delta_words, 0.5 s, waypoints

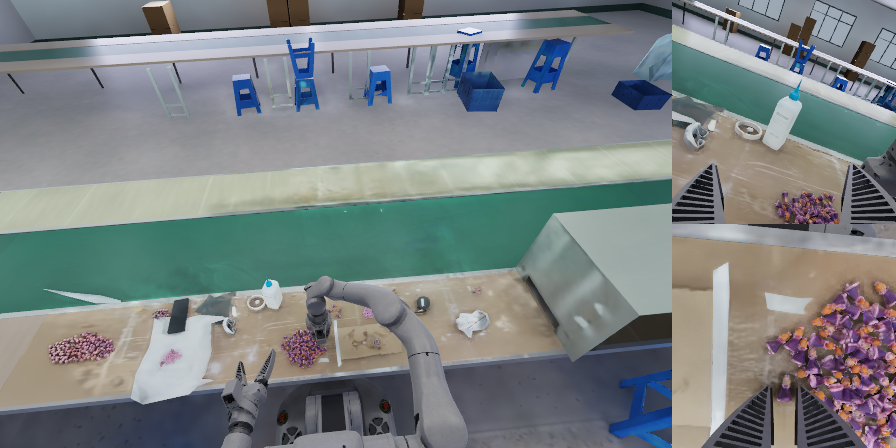R -106 1272 556, 0 100 1, -98 0 -18, 22. L -313 1081 400, -5 35 93, 92 -34 18, 119. Camera 1291, -2 72 70, 100 3 0

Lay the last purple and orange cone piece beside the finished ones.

R right 1 tipaway 0 close 22 L open 1
